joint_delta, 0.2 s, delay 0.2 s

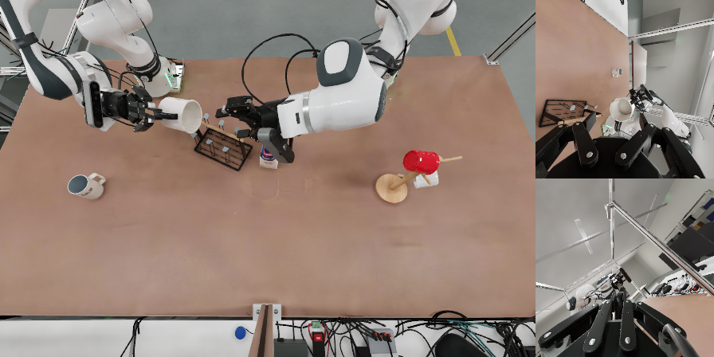R joints 34 -15 -33 -160 117 94 -113, 448 -279 418, 41 86 30, 77 -15 -62, 17. L joints -16 21 -30 -94 -63 132 7, 494 -81 434, -14 -90 -42, -6 -41 91, 88. Camera 823 31 938, -34 -2 -94, 0 100 -2

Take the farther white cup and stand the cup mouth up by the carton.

R510744492644544179335483 L500500500500500500500501
